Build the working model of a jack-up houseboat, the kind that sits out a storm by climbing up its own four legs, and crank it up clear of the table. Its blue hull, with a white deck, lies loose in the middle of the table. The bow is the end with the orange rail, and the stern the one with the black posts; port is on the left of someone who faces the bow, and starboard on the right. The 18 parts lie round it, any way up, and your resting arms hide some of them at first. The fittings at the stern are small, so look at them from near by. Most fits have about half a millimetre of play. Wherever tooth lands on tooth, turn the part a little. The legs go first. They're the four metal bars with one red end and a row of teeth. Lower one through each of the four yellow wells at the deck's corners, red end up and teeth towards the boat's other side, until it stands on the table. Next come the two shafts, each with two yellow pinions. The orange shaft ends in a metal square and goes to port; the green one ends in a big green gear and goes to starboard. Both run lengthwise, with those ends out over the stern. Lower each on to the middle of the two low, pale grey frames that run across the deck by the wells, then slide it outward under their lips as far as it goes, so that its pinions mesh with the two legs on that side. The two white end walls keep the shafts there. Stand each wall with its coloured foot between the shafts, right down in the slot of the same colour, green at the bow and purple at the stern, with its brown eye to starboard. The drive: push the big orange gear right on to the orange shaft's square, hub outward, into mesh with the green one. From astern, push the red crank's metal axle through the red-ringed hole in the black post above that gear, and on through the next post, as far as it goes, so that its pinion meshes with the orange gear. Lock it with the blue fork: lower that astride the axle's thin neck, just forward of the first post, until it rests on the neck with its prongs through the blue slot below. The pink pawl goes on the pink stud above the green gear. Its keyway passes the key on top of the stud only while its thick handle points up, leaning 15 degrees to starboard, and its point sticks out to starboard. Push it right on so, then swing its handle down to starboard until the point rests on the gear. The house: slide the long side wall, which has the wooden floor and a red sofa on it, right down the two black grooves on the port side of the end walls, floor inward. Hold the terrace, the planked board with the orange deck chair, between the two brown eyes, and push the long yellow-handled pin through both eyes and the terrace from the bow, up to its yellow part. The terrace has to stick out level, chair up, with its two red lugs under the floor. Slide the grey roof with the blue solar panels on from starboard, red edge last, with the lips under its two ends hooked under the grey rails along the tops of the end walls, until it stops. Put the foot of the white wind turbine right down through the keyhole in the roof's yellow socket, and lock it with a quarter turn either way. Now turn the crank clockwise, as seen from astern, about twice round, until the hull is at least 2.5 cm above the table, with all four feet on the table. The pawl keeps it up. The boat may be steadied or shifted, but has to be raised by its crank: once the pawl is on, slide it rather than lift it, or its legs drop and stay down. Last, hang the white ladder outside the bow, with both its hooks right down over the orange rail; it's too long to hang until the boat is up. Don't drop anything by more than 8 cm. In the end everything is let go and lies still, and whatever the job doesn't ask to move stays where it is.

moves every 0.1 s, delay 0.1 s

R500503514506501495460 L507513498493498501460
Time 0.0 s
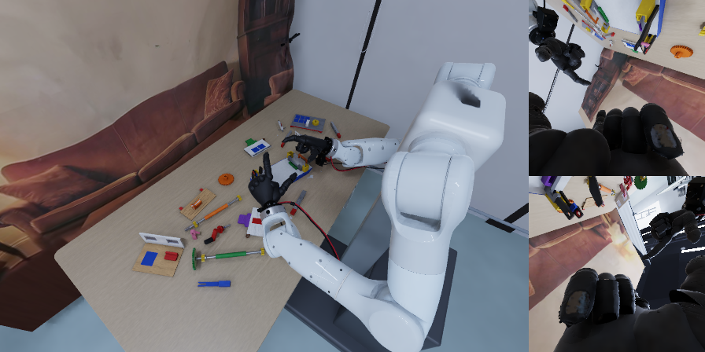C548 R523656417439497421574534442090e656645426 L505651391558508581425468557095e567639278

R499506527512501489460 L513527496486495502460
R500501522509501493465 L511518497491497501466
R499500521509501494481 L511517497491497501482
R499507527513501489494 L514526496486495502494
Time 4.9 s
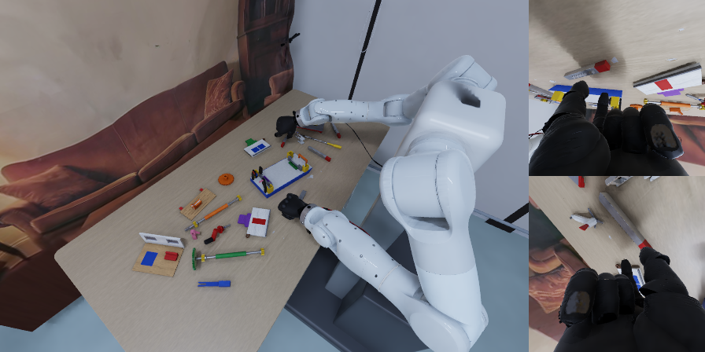C548 R520695494500600500591501458029e629632457 L526695386535570562413501549034e587635277

R499522498 L501519506
R500514498 L500512504
R500511499 L500509504
R499511500 L500509505
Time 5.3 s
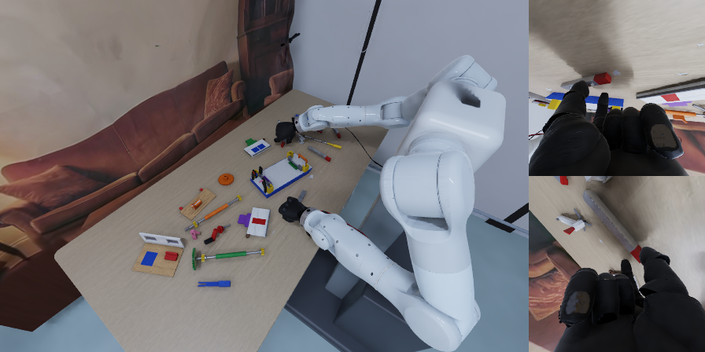C548 R520702493500600500591500458029e627634456 L526701388535570562413501549034e586637280

R500511499 L501510505
R499508500 L500508504
R499507500 L500506503
R500507500 L500506503
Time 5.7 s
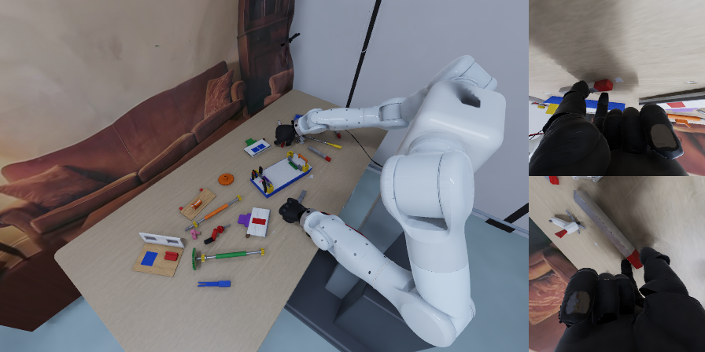C548 R520706493500600500591500458029e625634455 L527705389535570562413501549034e586639282

R500507500 L500505503
R500505500501501500487 L499502502500500501487
R500504499500501500487 L499500502500500501487
R500504499500500500493 L499500501500500500494
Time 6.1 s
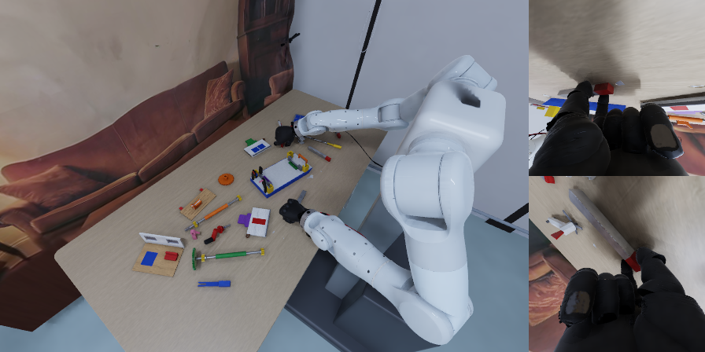C548 R520707493500600501590501457019e625635454 L527706390535570562413500549024e586639283

R501504500
R501502499500500500487 L499500500500500500481
R501502499500500500488 L499500500500500500481
R500501499500500500492 L499500500499500500487
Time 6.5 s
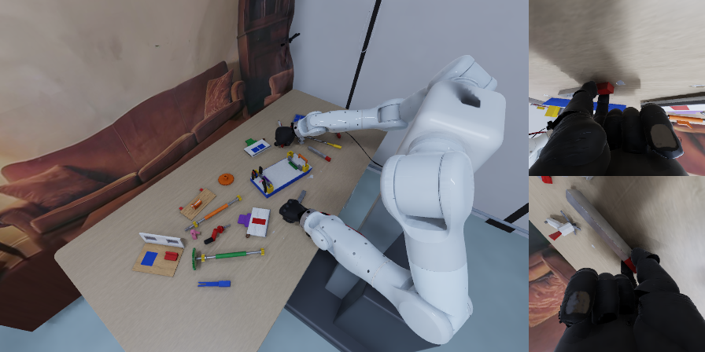C548 R520708493500600501590501457011e624635454 L527706390535570563413500549016e586639283

R500501499499500500492 L499500500499500500487
R500501499499500500492 L499500500500500500487
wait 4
R501486500 L499485501500501501490
R501471500 L497469503500501502490
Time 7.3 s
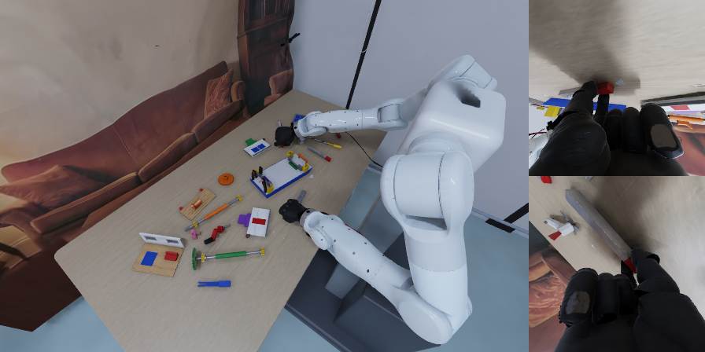C548 R520707492501600500591499457011e626635455 L527705390535571561413501549015e584639283

R501459497497501505492 L485458513501506508490
R502456491493503508492 L475457522500511513490
R507465485490504509492 L471458526500512515490
R508471482488504512492 L474461526501512515490
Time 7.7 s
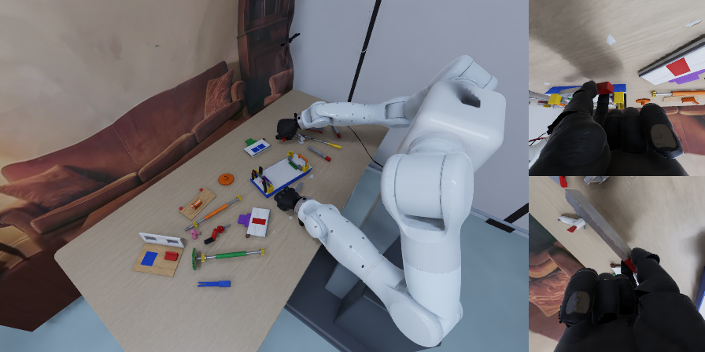C548 R521693489494599491589502455011e632634456 L520692395532576557419491558015e579640282

R510476482488504512492 L478467523501512515490
R510477482488504511492 L479470522500513515490
R509477482487504511492 L481473520500513515490
R509478482487505512492 L481474519500512515490
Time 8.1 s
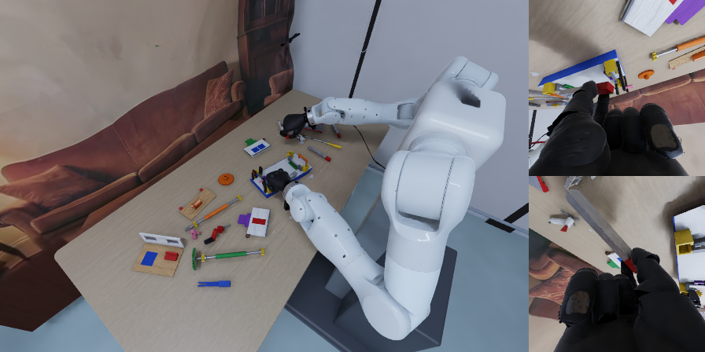C548 R524684480477593473586506449011e643634454 L511679404525582551434476571015e566643285

R510479482488505512492 L483477519499512515490
R510480481488504511492 L484476519500513515490
R510481482487504511492 L485478518500513514490
R510481482487505511492 L484480516500512515490
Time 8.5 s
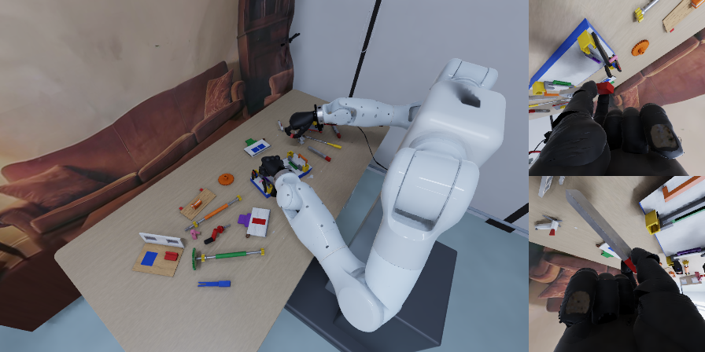C548 R528675471458579455580509441011e654635449 L502669412515588546457464583015e551643289

R511483482488505511492 L485481516500512515490
R510482481487505512492 L487482516499513514490
R509484480487505511492 L487483516499513514490
R509484480487504511492 L487484515500512515490
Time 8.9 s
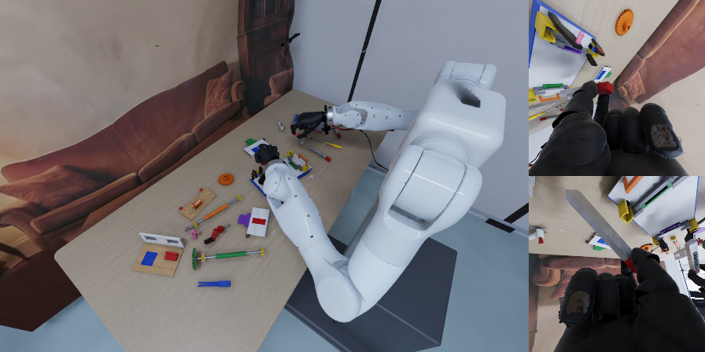C548 R532669463443561445574509433011e662635442 L496662418504590543481458589015e539641292

R509484480487504511492 L489486514499512515490
R510485480487505511492 L490487513499512514490
R509486479487505512492 L489486513499513514490
R509487479487504511492 L490488513499513514490
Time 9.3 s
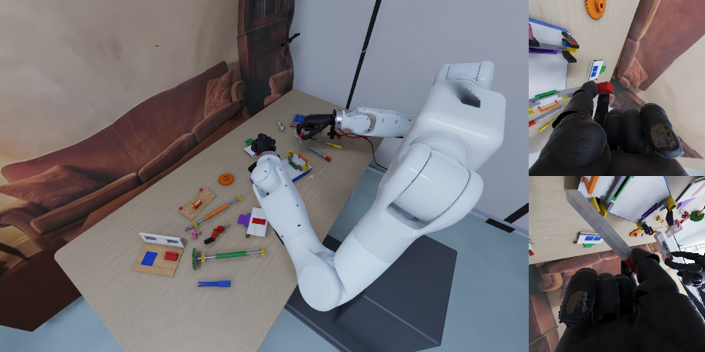C548 R536664455432541439569508428011e668636434 L492658423493590542503458591015e530637296

R510488480486504511492 L490489512499512515490
R510488480486504511492 L492491511499512514490
R509491479487505511492 L493492511499512514490
R509491479487505511492 L493493511499512514490
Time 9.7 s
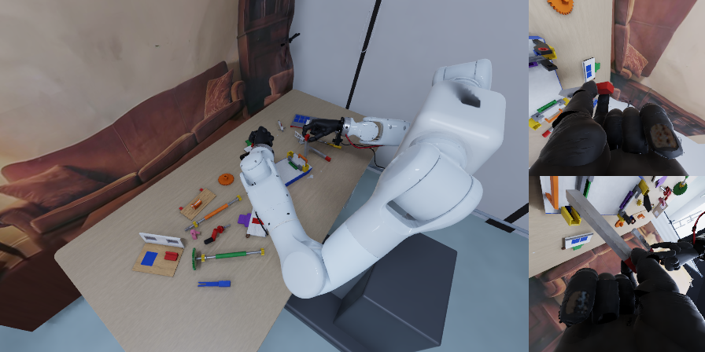C548 R540659446422514438562503422011e673636422 L487653428480588543530464588015e520631301

R507505484490503508492 L493494510499513514490
R504518490494502505492 L493495510499513514490
R502515496 L494496509499512514490
R500504498 L496497509499512514490
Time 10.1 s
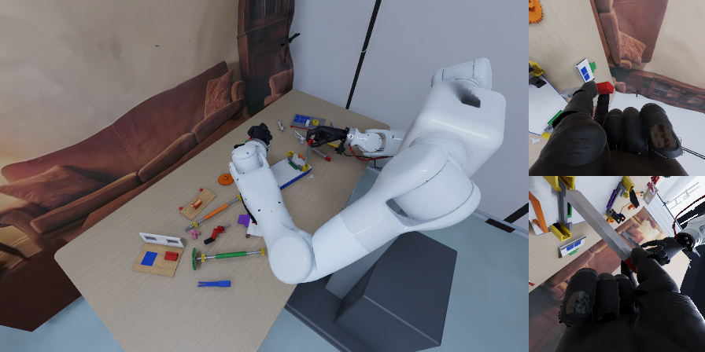C548 R542662441420501440560499420011e674637416 L484652432471584546550472582015e514627305

R499498501 L497500508499512514490
R499498501 L498501507499512514490
R499497501 L502505505499513514490
R499497501 L504508504499513514490
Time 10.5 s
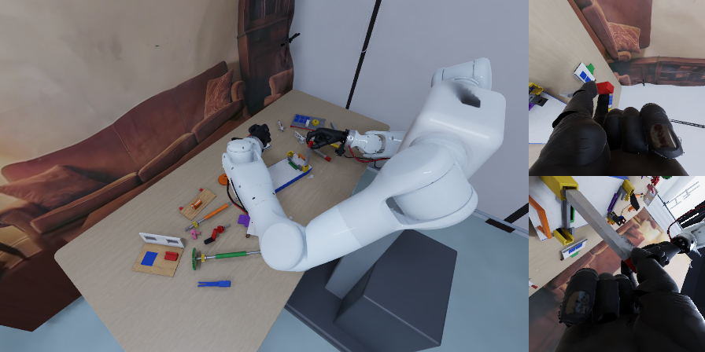C548 R542663441420500440560499420011e674637415 L482652434462577551568486572015e509622309

R499497500 L506514498499511512490
L507516493499508509490
L506515491499506507490
L505513494499503503490
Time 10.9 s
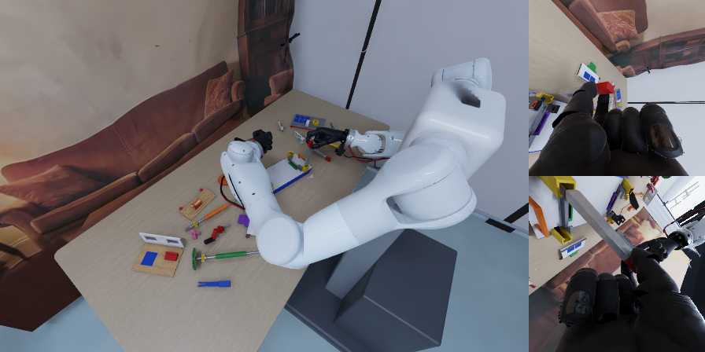C548 R542662441420500440560499420011e674637415 L484657433456570556579500561015e508620309

L504513497
L503511498
L503510498
L504509499
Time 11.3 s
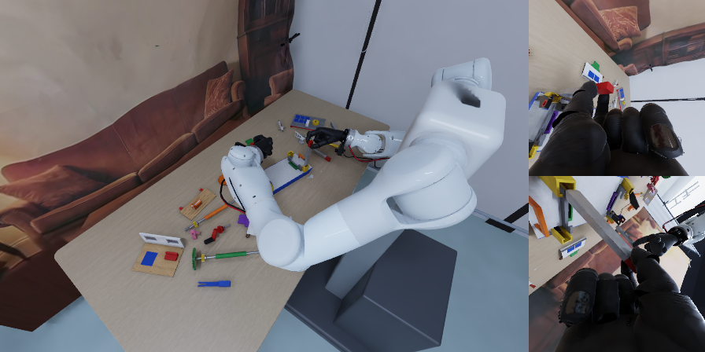C548 R542662441420500440560499420011e674637415 L484661432456571556579501561015e508621309

L504509499
L504508499
L503506499
L503504500
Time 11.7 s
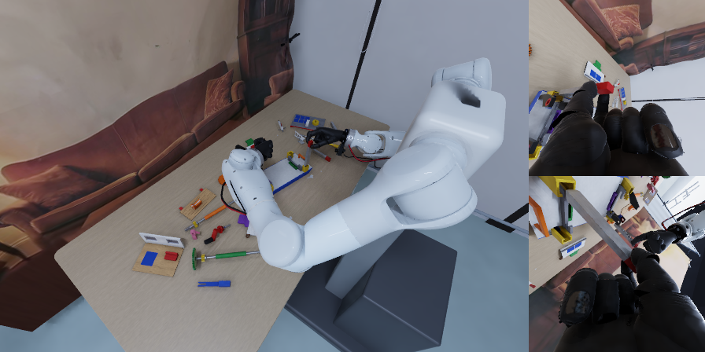C548 R542662441420500440560499420011e674637415 L484664431456571556579501561015e509621309

L503502500
L504501500
L504501500
L503501500
L502501500
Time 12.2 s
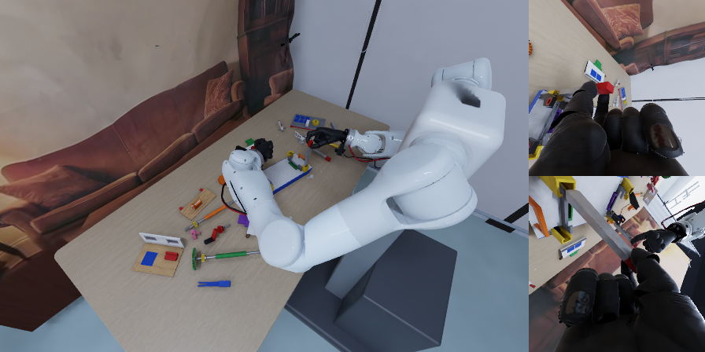C548 R542662441420500440560499420011e674637415 L484664431457571556579501561015e509622309

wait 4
L500502499499499501490
L500504497497497501490
L500505498
L500504500
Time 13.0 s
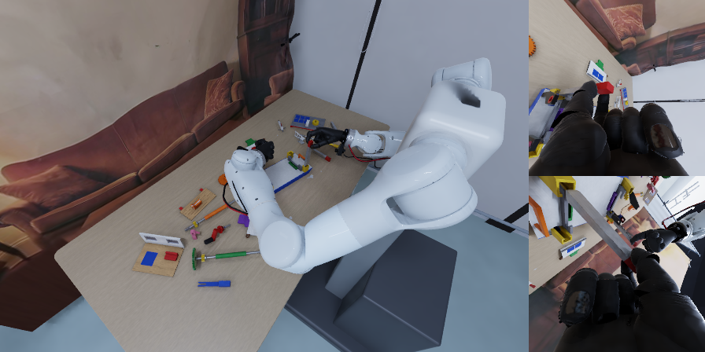C548 R542662441420500440560499420011e674637415 L485666431455572553578503562015e509622308

L500504501
L500504501
L499504500
L499505499
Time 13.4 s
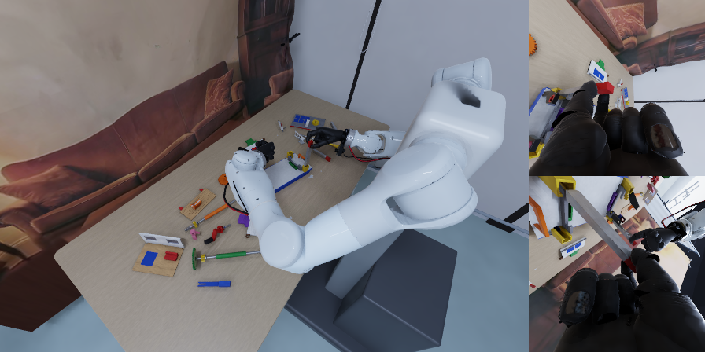C548 R542662441420500440560499420011e674637415 L485667431455572553578503562015e509622308

L499504499
hold
hold
hold
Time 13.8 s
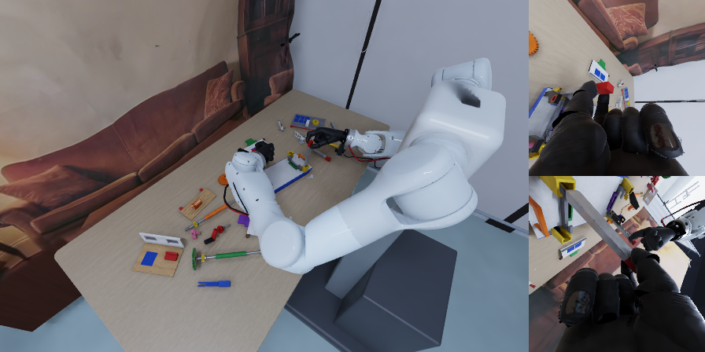C548 R542662441420500440560499420011e674637415 L485668431455572553578503562015e510623308

L499505500
L499510500
L500516499
L500518499
L500514500
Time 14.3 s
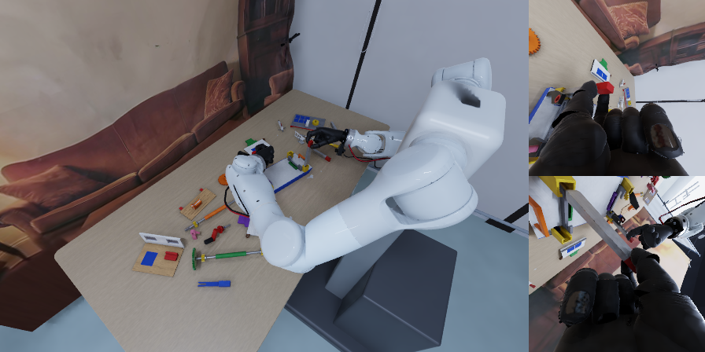C548 R542662441420500440560499420011e674637415 L485672431455572553578503562015e510624309

L499511500
L499510500
L500510499
L500509499
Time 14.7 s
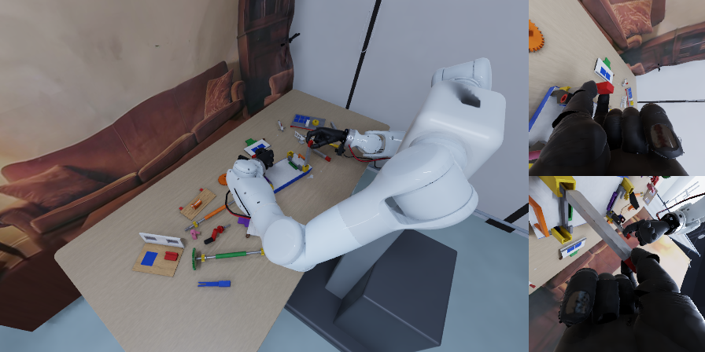C548 R542662441420500440560499420011e674637415 L485677431455572553578503562015e511625311

L500507500
L499507500
L499507500
L500507500
